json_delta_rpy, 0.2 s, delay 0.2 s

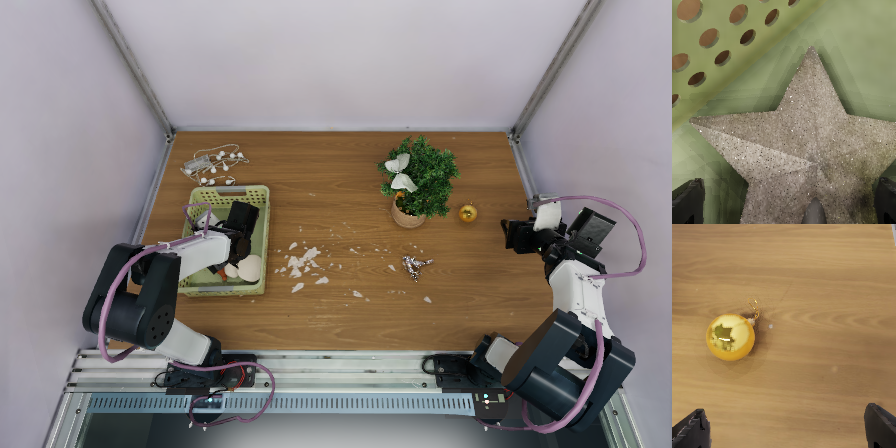R 309 -416 136, 81 8 -59, 9 -100 -1, 64. L 301 332 25, 39 51 -76, 77 -64 -4, 71. Camera -112 19 849, 51 0 -86, 0 -100 0

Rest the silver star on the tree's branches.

{"right": {"grip": 0.72}}
